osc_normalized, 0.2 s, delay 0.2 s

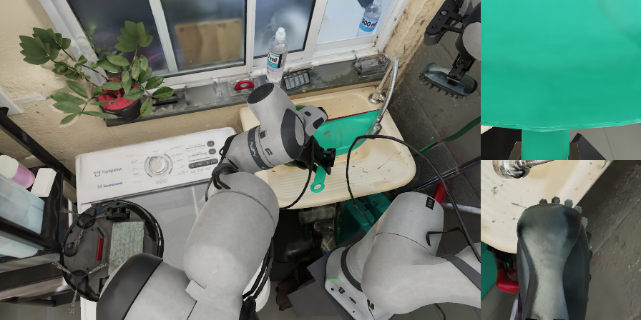R 235 -706 418, -8 -26 -96, 34 -91 22, 11. L 266 -391 184, -42 -41 -81, -56 -58 59, 29. Camera 64 15 987, 39 -24 -89, -52 -85 0

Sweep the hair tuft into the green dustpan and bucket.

[0.000, 0.000, 0.000, 0.000, 0.000, 0.000, 0.99, 0.056, -0.097, 0.076, -0.029, 0.148, 0.165, 0.99]
